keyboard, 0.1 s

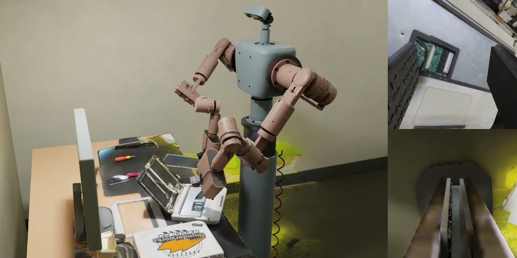R 62 864 1783, -12 99 3, -23 -6 97, 4. L 15 763 1412, -33 78 53, -18 -60 78, 43. Camera 873, 0 34 94, 100 0 0

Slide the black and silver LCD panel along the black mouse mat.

R> a1 f2 w6 x1 L> x1
